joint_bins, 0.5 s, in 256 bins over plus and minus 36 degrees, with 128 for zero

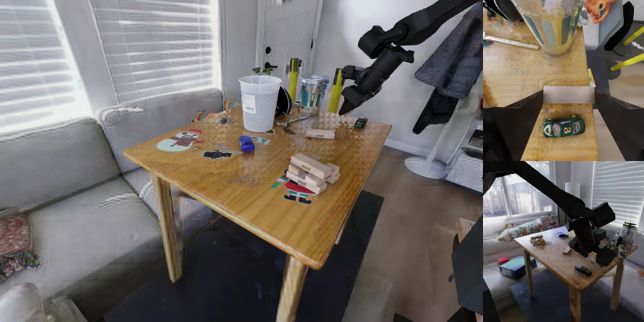R joints -35 121 85 -29 -11 -24, 417 -254 36, 45 -8 -89, -15 -99 1, 72. Camera 306 515 264, 48 -71 -52, -83 -56 0

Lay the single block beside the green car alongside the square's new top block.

130 120 134 111 123 117 196
